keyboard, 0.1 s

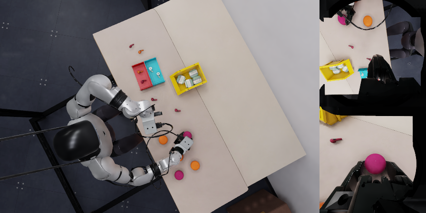R 149 1062 -73, 47 62 63, 80 0 -60, 49. L -47 876 24, 7 98 -20, -97 2 -23, 0. Camera 1077, 0 100 8, 100 0 0

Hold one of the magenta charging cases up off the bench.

R> a3 r11 i2 q2 x43
